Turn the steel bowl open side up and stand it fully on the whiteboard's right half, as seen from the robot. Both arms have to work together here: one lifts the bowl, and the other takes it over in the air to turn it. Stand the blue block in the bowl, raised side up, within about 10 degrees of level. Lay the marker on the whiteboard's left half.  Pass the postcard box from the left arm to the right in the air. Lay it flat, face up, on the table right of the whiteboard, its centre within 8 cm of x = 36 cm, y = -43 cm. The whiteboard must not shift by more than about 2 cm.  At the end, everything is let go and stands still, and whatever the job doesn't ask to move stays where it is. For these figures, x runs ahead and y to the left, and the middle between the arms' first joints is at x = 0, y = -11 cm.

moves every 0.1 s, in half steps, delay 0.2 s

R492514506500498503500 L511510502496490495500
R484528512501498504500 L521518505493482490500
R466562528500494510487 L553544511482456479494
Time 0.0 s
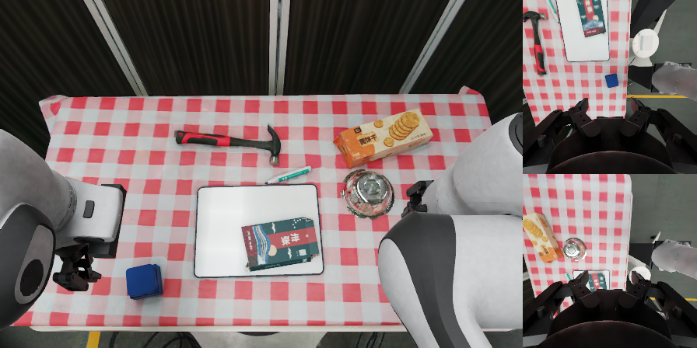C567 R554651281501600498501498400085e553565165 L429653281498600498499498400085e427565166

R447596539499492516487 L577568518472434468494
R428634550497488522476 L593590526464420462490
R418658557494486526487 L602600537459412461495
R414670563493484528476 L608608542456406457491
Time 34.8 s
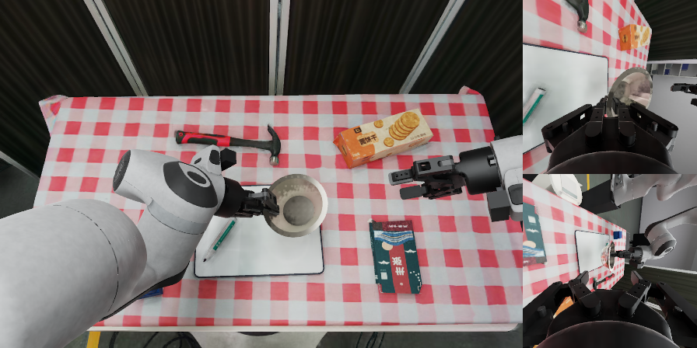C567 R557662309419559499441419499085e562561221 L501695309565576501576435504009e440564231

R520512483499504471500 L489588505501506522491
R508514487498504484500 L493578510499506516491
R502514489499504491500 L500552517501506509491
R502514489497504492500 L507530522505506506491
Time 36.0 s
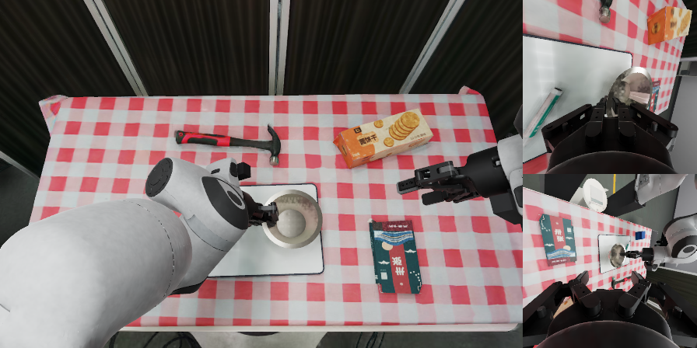C567 R562663307433574500426433501085e561558211 L499709308553584501584447503010e446568237

L496500501
L494496499
L496494498
L499494496
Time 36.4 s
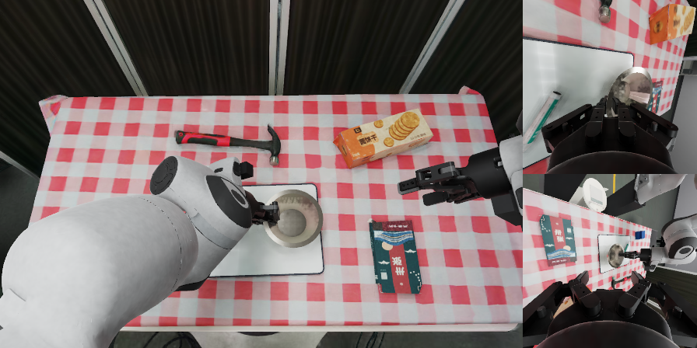C567 R562663306433574501426433501085e561558210 L499710309553585501585447502010e447569238

L500494497
L502494496
L500494497
L500494497
L500494497
L499500496
L498506494
L499518491
L497530490
L496536488
L497542490
L500540493
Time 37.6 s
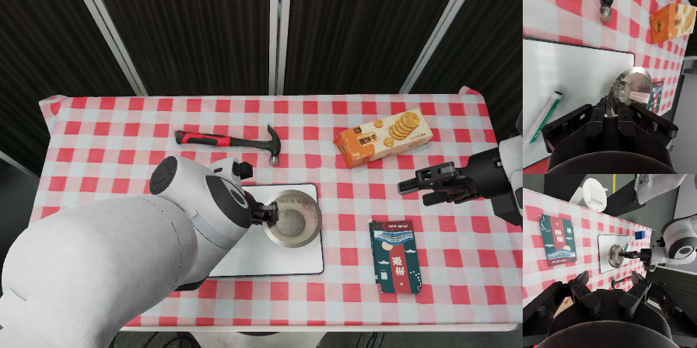C567 R562663306433574501426433501085e561558210 L499711308552585500585448502010e447570239

L500534497
L503526500
R501498502 L502520503
R502496503 L504516505503496498514
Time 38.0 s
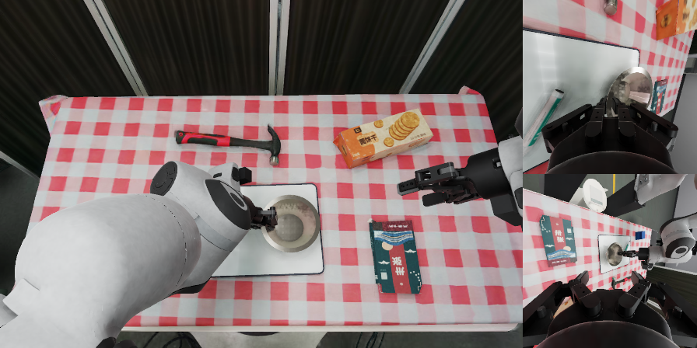C567 R562664306433574500426433501085e561558210 L498714307552585499585448502010e448571240

R502496503 L505514506503496498514
R501496502 L504514505503496498514
R501498502 L502514503502498499507
L498508504
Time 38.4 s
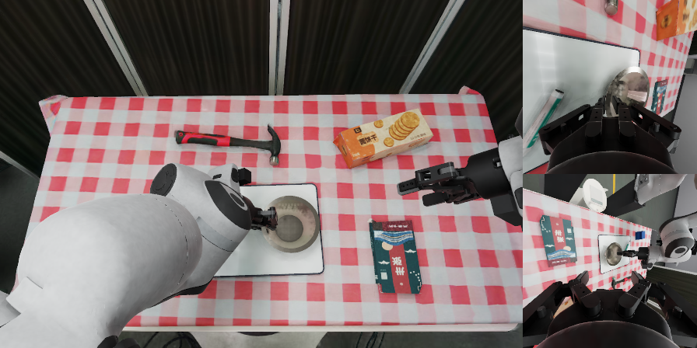C567 R562663306433574500426433501085e561558210 L499715307553585501585447502023e448571240

L495500506
L483476507500500500511
L475456506500500500511
L460428502500500500519
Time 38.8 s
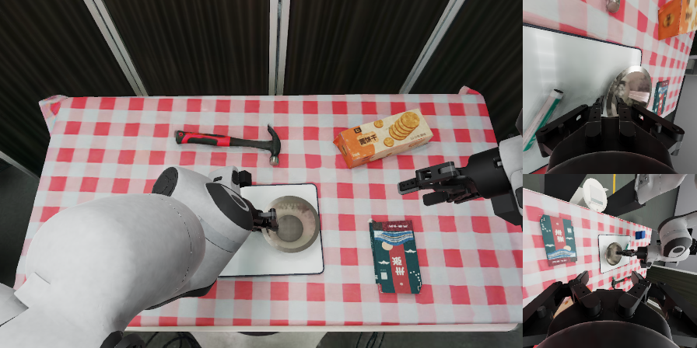C567 R562663307433574501426433501085e561558210 L498716307553585501585447503023e448571241

L445402496499500498509
L422382478497498502513
L403374459492496506505
L382392433490494517512
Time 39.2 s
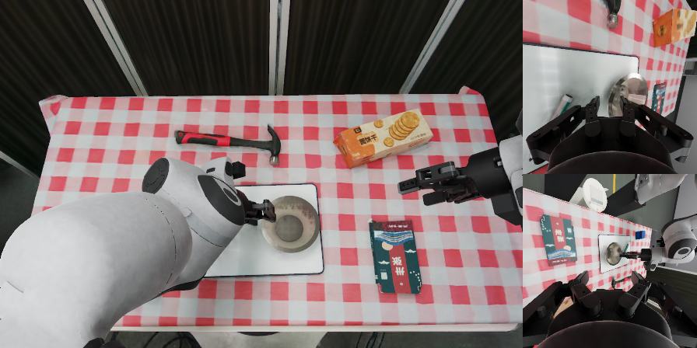C567 R562663307433574501426433501085e561558210 L493708311551586503586448501042e444568236

L369414412487490527508
L358446394486488538517
L352468383485486543511
L341480378485484548520
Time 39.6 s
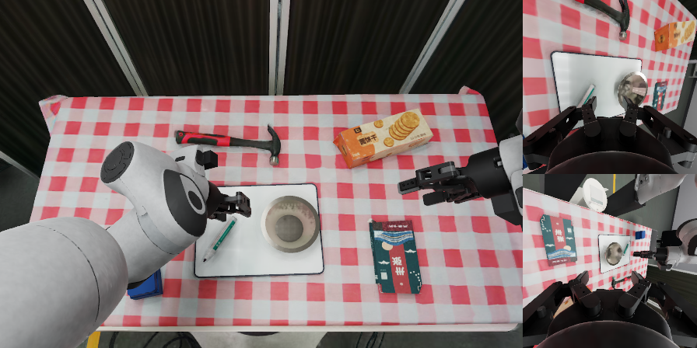C567 R562663307433574501426433501085e561558210 L477697308542591502591458504054e436561224

L334486378486482552512
L339492382488482548517
L349496385489484543507
L366508395492486530508
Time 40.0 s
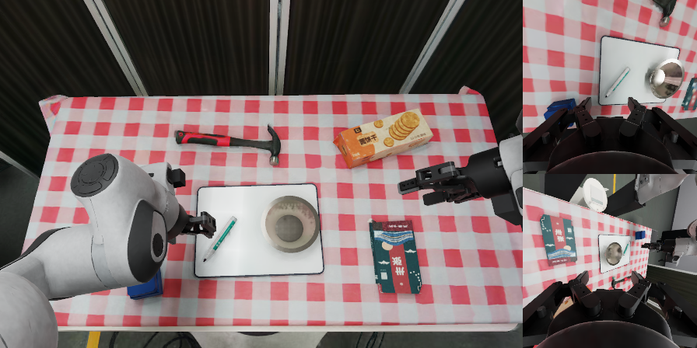C567 R562663307433574501426433501085e561558210 L451696293515599497598485512074e429558208

L376518402494490522500
L407520420498492514500
L432516438500494510500
L460508460502496506500
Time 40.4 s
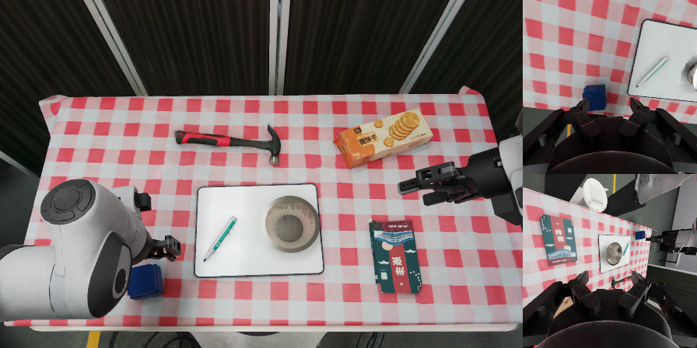C567 R562663307433574501426433501085e561558211 L435698283504600495599497516082e427557199

L477502472
L483498477
L486496481
L485496479
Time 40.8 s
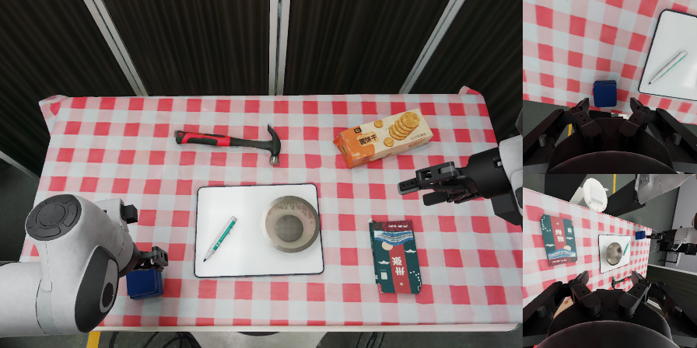C567 R562663306433574501426433501085e561558211 L430700279503600494598498518082e427557197

L486496478
L489496481
L494496485
L497496492
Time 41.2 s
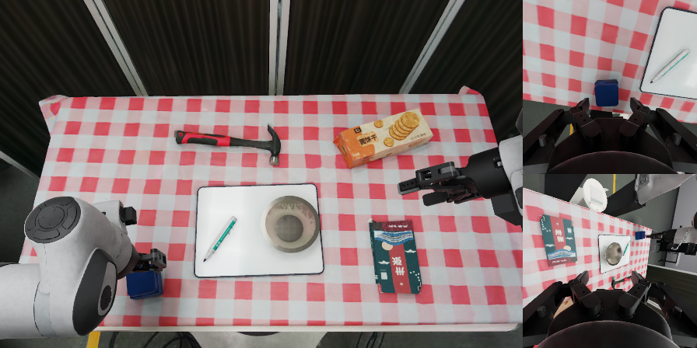C567 R562663306433574500426433501085e561558211 L429700278502600494599499517082e427557196

hold
hold
hold
L500502503
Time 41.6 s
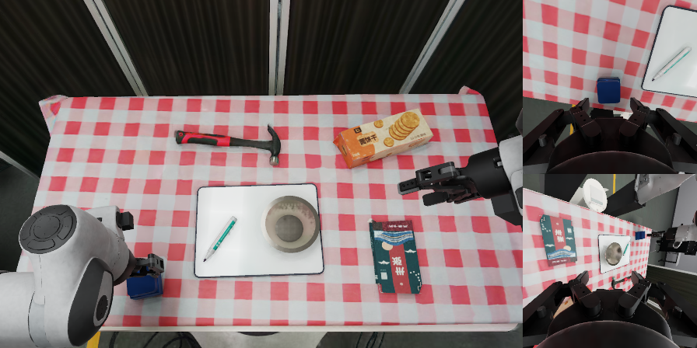C567 R562663306433574500426433501085e561558211 L428699277501600496598500518082e427558193

L500504503
L500504503
L500504503
L500504503
L500504503
L500504503
L500512503
L500522503
L499548506
L496570505497498500500
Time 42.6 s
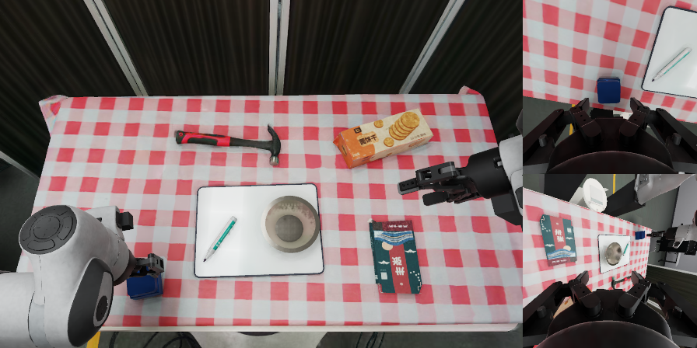C567 R562663306433574500426433501085e561558211 L428699277501600496598500518082e427558195

L496580501
L496580495
L498562497
L499542498
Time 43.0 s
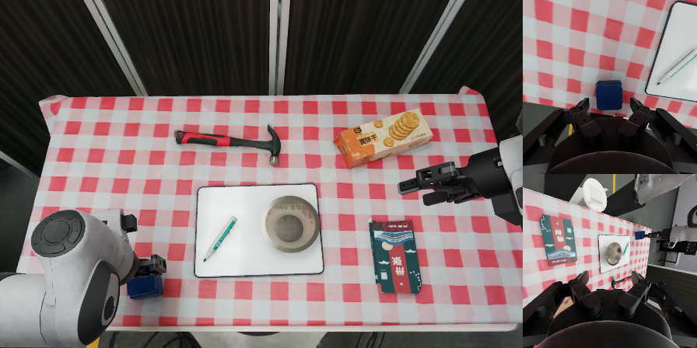C567 R562663306433574501426433501085e561558211 L428707277501600496598500519082e427557203

L501520504
L501506509
L503496510
L501492509
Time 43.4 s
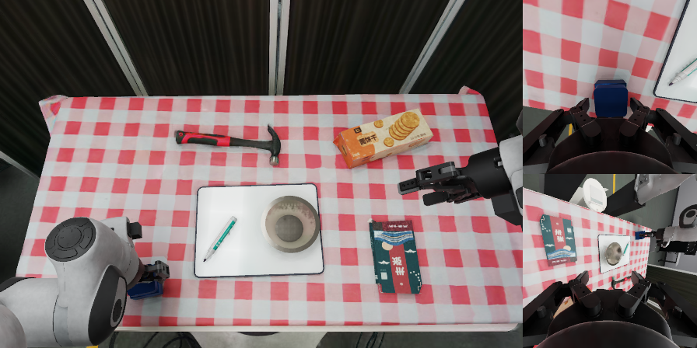C567 R562663306433574501426433501085e561558211 L427714276500600494598501519082e427558213

L501492509502498499460
L502492506502498499460
L502494506502498499460
L502494506502498499460
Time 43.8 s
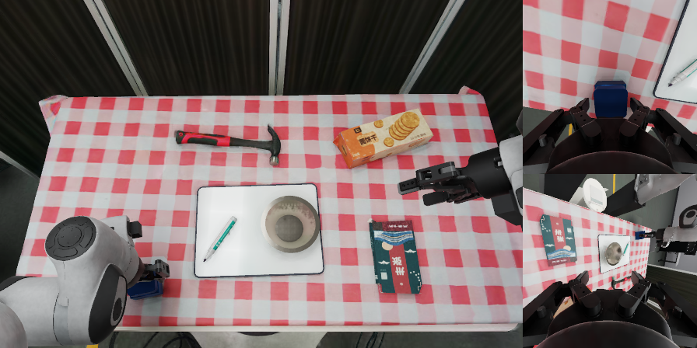C567 R562663306433574501426433501085e561558211 L427714276500600494598501519075e427558214

L502478499499498498460
L502468496499498498460
L509442499499500498460
L518416504
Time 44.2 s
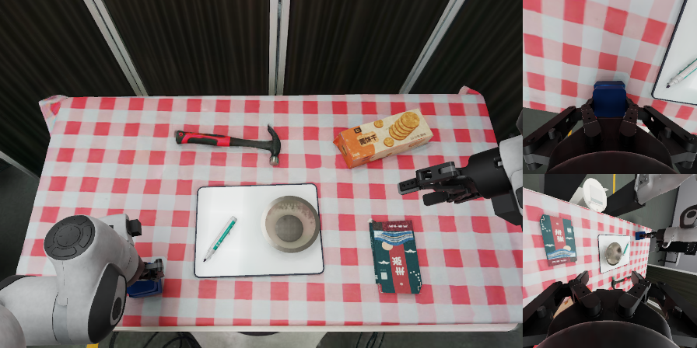C567 R562663306433574501426433501085e561558211 L427713277500600495598501519054e427558212

L553404518502506499490
L588402529502510499490
L630420539502514499490
L656440544500518497490
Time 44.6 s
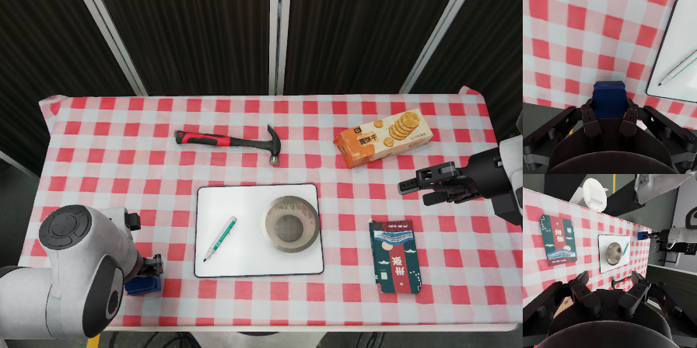C567 R562663306433574501426433501085e561558211 L431704279500600495599501517054e428557204

L677458549498520497490
L685468553495520496490
L689476558492520496490
L689482562491520494490
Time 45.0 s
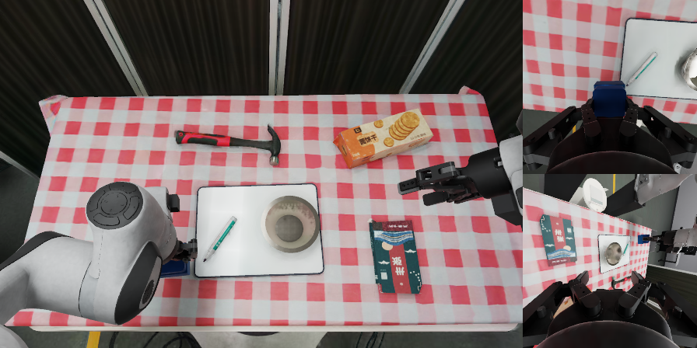C567 R562663306433574501426433501085e561558211 L453695287498600498600503506054e431557202

L685486560489520495490
L680488559489520495490
L676494557490518497490
L673498560492518499490
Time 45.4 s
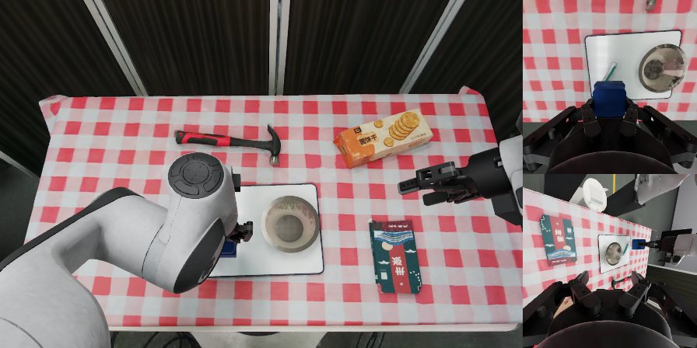C567 R562663306433574501426433501085e561558211 L479691296499600498600501495054e436559213

L653510554493512500490
L639522547493508500490
L605526535493504500490
L579524524494504502490
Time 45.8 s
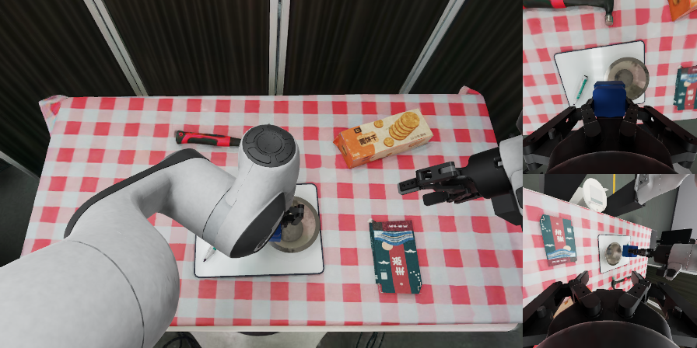C567 R562663306433574501426433501085e561558211 L501692304500600497599500488054e442563226

L548512512494502502490
L528498504
L516488498
L511482495
